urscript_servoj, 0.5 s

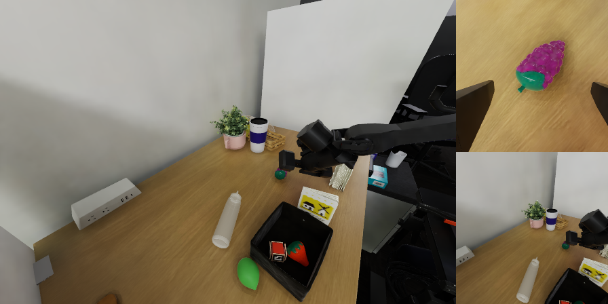R joints 11 137 114 -30 23 56, 598 44 281, 61 -29 -74, -69 -65 -32, 82. Camera 491 538 652, 54 -66 -53, -79 -61 -4
servoj([0.1869, 2.3833, 1.9820, -0.5298, 0.4069, 0.9851])
rq_move(11)

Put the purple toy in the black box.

servoj([0.1604, 2.4888, 2.0801, -0.5115, 0.3883, 0.9432])
rq_move(13)
